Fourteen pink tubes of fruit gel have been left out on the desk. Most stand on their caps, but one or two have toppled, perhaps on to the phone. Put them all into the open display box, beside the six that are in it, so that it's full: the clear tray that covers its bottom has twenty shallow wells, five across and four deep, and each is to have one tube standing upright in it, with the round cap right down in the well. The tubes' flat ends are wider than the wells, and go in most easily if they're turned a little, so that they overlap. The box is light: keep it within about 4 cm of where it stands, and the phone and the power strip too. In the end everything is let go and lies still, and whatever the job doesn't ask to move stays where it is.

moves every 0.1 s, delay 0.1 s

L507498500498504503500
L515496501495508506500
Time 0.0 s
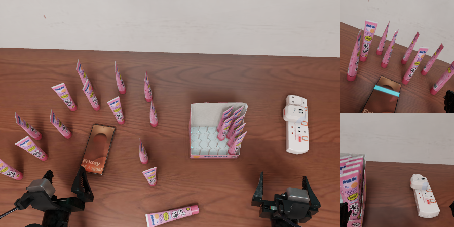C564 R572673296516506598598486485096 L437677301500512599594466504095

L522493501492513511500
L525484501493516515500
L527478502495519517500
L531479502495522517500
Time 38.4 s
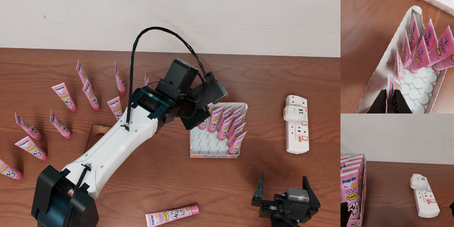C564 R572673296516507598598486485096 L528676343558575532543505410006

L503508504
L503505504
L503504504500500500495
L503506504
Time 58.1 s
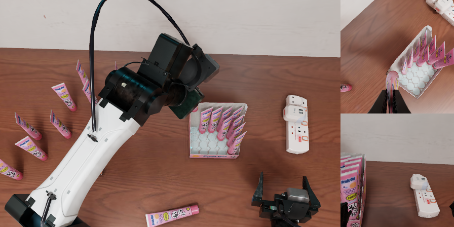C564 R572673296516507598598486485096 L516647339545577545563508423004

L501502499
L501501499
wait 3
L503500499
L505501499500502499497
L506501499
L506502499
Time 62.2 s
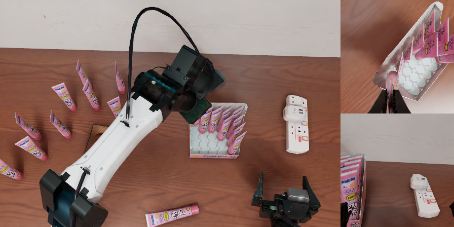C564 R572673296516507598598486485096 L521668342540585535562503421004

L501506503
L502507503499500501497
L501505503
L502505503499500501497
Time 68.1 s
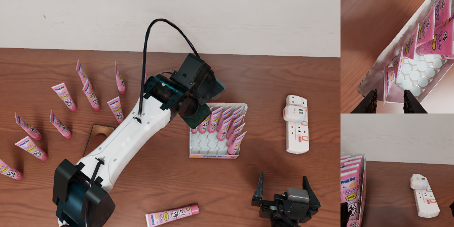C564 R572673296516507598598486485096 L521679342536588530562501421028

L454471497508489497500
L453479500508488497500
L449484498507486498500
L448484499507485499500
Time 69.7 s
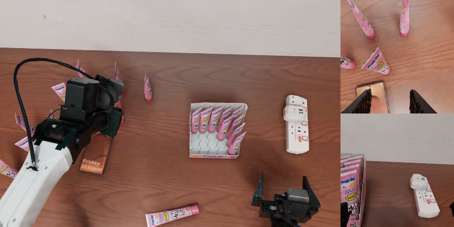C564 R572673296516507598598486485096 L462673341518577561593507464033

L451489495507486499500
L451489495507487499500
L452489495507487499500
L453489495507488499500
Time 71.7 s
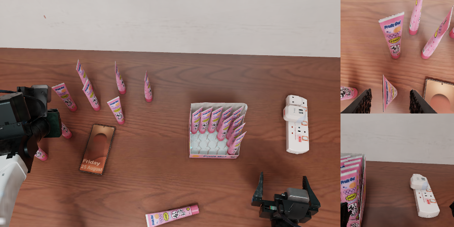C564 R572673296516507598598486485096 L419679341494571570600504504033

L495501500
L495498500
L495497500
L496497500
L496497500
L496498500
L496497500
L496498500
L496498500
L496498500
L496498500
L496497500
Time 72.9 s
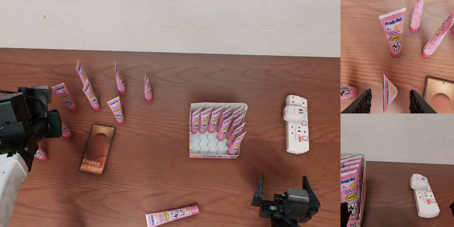C564 R572673296516507598598486485096 L419681341494572569600504505033

L497498500
L499497501
L499498501
L499498501
L499498501
L499498501
L499498501
L499498501
L499498501
L499498501
L499498501
L500498501
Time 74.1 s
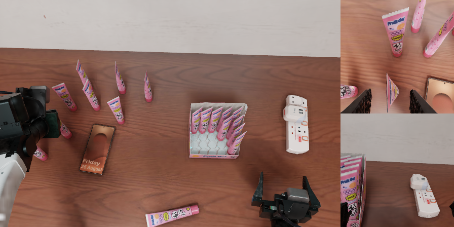C564 R572673296516507598598486485096 L418681341494572569600503505033

L500498501
L500498501
L500498501
L500498501
L500498501
L500498501
L500498501
L497504502500499500500
L495509504499499500500
L495516503497499499500
L496519501495499499500
L497516501496499499500
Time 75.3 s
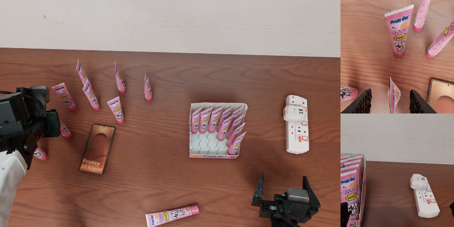C564 R572673296516507598598486485096 L417684342494573568600503506033

L498512500497499499500
L499506500
L499503500
hold
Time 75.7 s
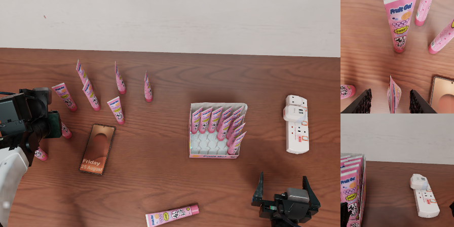C564 R572673296516507598598486485096 L416687342495575566600502506033

hold
L499501499499500500467
L499501499499500500466
L499500499499500500489
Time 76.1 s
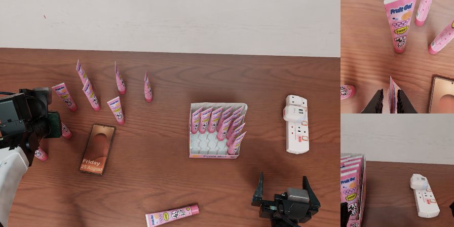C564 R572673296516507598598486485096 L416687342494575566600502506009

hold
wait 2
L500492500
L501483500
L506470500
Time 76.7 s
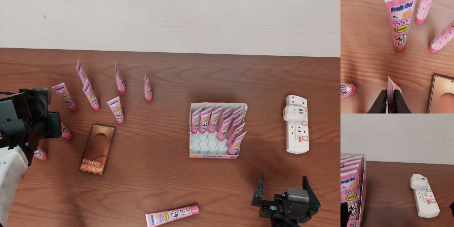C564 R572673296516507598598486485096 L416687342495577564600502506005

L511458500
L514457500504500501496
L514456501506499502496
L510467501506499502496
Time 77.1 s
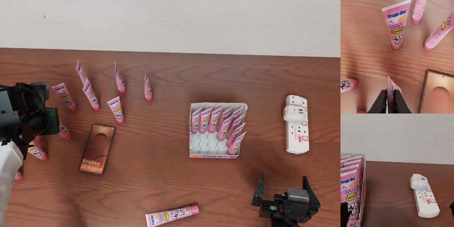C564 R572673296516507598598486485096 L418680341496579562600501505005

L506478500504498502496
L503485499503498502496
L503486499503499502496
L503486500503499502496
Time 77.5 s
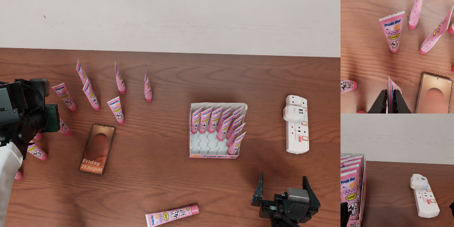C564 R572673296516507598598486485096 L419677341495578563600501506005

L504486500503499502496
L503486500503499502496
L504486500503499501496
L503486500504499501496
L503486500504499501496
L503486500503499502496
L504486500503499502496
L503486500504499502496
L504486500504500501496
L504486500503500501496
L504486500503500501496
L504486500504500501496
L504486500504500501496
L504487500503500501496
L504487500503500501496
L504487500504500501496
L503487500504499501496
L504487500503499501496
L504487500503500501496
L504487500504500501496
L512486498504502501496
L521485496504505501496
L535485493504508501496
L544487489503511501496
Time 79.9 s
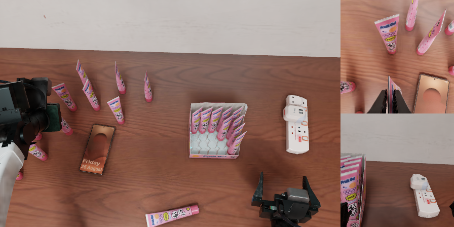C564 R572673296516507598598486485096 L422675341496577564600502504005

L544493486502511501496
L544498484500511500496
L545499483500511500496
L547498482500512500496
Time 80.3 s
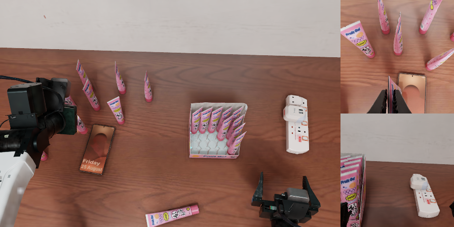C564 R572673296516507598598486485096 L436671339505575566600502491005

L532498485500508500496
L531499485500508501496
L535500484500509501496
L544500482500511501496
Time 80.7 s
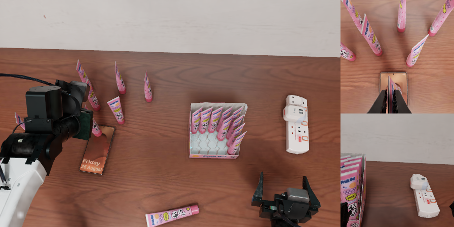C564 R572673296516507598598486485096 L448670337512574566598502479005

L529499485500507501496
L528500485500506501496
L532500484500507501496
L541499482500510500496
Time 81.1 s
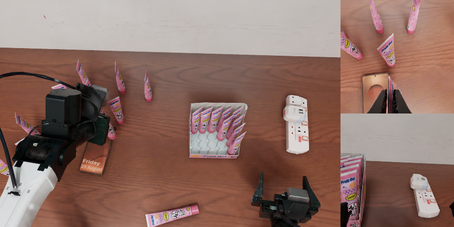C564 R572673296516507598598486485096 L460670334520574564595503468005

L527499485500506500496
L526499485501506501496
L532497485501508501496
L541496483501510501496
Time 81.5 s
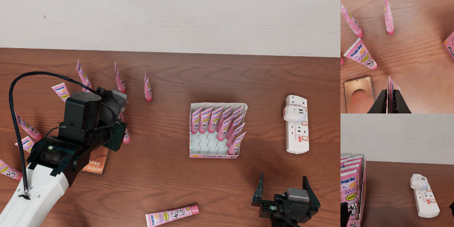C564 R572673296516507598598486485096 L471670331527574562591503458005

L527496488501506500496
L526495490501506500496
L531493490502507500496
L542492489502510500496
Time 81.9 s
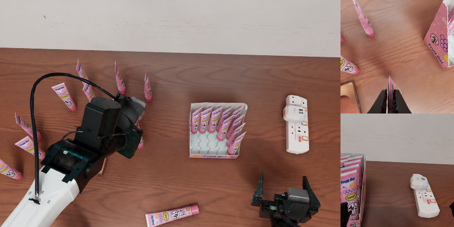C564 R572673296516507598598486485096 L481670326533574558586503448005

L530493493502507500496
L529494494502506500496
L534493493502507500496
L544491491502510500496
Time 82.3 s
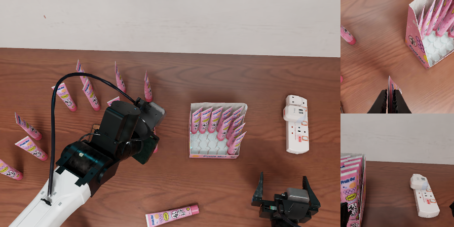C564 R572673296516507598598486485096 L492669323539574555580503440005

L530492495502507500496
L529492495502507500496
L534493494502508500496
L544493491502511500496
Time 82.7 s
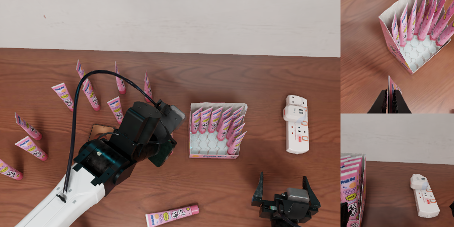C564 R572673296516507598598486485096 L503668321544574551573503432005

L531494493502508500496
L528493504502510500496
L532490513503513500496
L533491514502514500496
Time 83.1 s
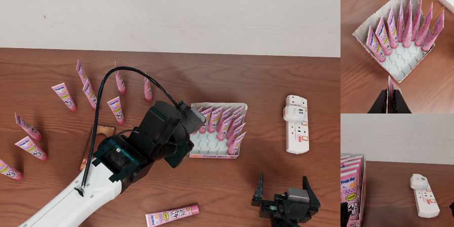C564 R572673296516507598598486485096 L514667321549573547567504425005

L527494518502515500496
L523493525502516500496
L519493525502514499496
L517496525502510499496
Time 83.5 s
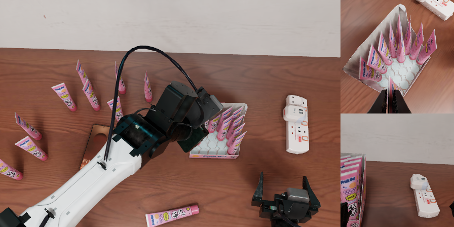C564 R572673296516507598598486485096 L523666329555573541556504417005

L519498519501507499496
L519499515501505499496
L515505509500503500496
L512508503
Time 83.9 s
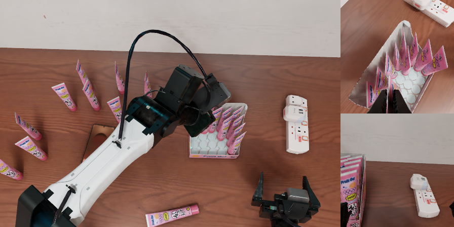C564 R572673296516507598598486485096 L528667337557573538551505414005

L511509500
L510506499
L510505499
L509506497
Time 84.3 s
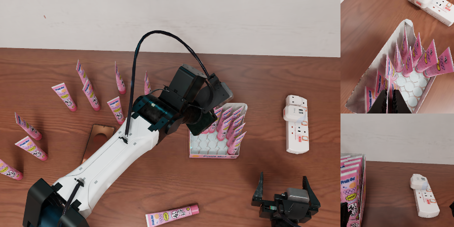C564 R572673296516507598598486485096 L530669338557573538551505414005

L509509496
L509513494
L508516493
L506517492
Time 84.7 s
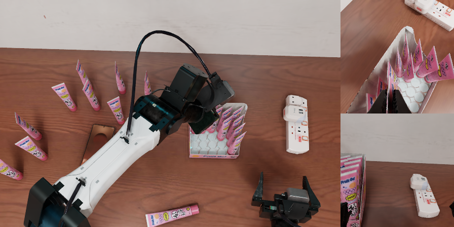C564 R572673296516507598598486485096 L531669339558571539551506414005

L505515492
L504513493
L504512493
L504512493
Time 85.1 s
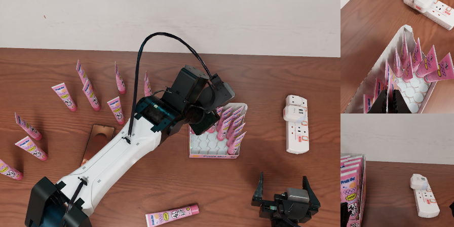C564 R572673296516507598598486485096 L532670339558571539550506414005

L504512493
L504512493
L504512493
L504512493
L503509494
L501505498
L500502500
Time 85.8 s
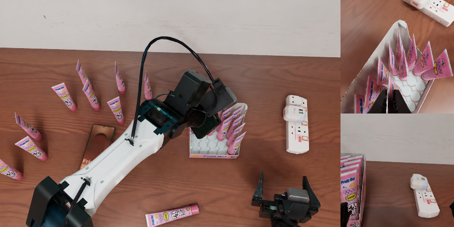C564 R572673296516507598598486485096 L533673337558573537549505413005

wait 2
L501504501
L502506501
L502508501
L503509500
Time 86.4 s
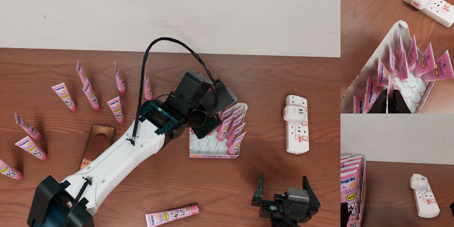C564 R572673296516507598598486485096 L533673338558572537550505413005

L503508501499501501496
L503508500
L503507501
L504505501
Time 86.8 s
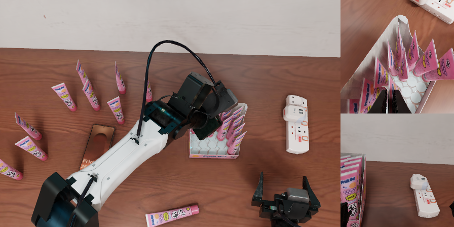C564 R572673296516507598598486485096 L534677338557574536550504413005

L505503501
L505505500
L504507500
L503507500
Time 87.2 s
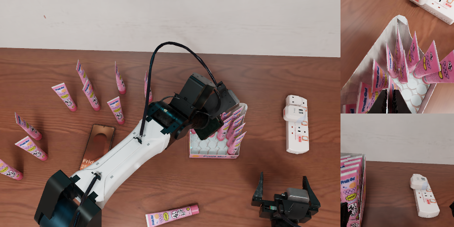C564 R572673296516507598598486485096 L535678338558573537549505413005

L502509501499501501496
L502509501
L502508501
L503505502
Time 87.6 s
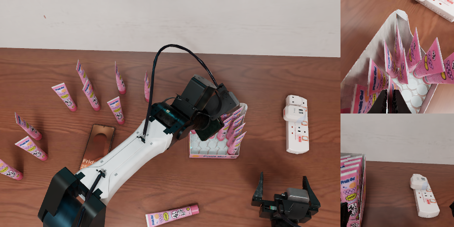C564 R572673296516507598598486485096 L536681339557574536549504413005

L503505502
L503507502
L502508501499501501496
L502509500
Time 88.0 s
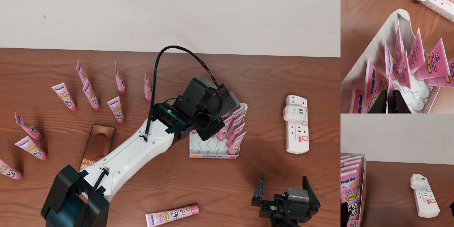C564 R572673296516507598598486485096 L537683340557574536549504413005

L502507500499501501496
L501506500
L501506501499500501496
L501506501
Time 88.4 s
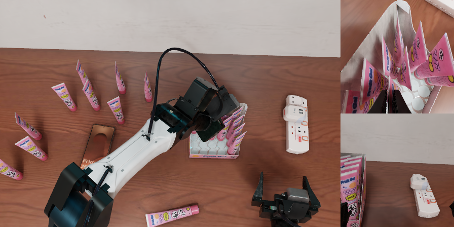C564 R572673296516507598598486485096 L537686340556575535549504413005

L501507501
L501509501499500501496
L500511500
L500514500497500502496
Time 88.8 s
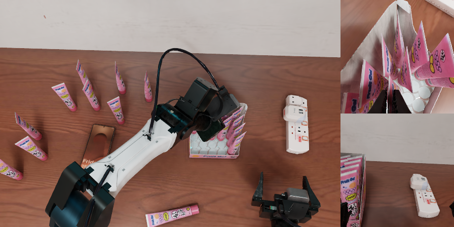C564 R572673296516507598598486485096 L537686340557575535549504413005

L500500500500500500496
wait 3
L500501500500500500516
L500501500500500500516
L500501500500500500512
hold
